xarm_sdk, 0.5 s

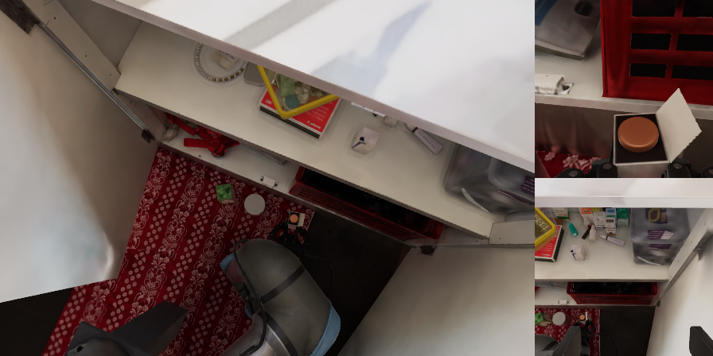R 374 -281 960, 52 1 -85, 1 -100 0, 88. L 475 -43 130, 87 14 -47, 15 -99 0, 29. Camera 385 14 1253, 16 7 -98, 39 -92 0
right.set_servo_cartesian([374.1, -281.3, 960.2, -179.9, -31.6, 0.7])
right.set_gripper_position(850)
left.set_servo_cartesian([474.9, -42.7, 130.2, 179.9, -62.1, 9.0])
left.set_gripper_position(280)

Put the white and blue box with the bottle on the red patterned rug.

left.set_servo_cartesian([473.9, -42.2, 127.9, 180.2, -61.9, 8.8])
left.set_gripper_position(681)
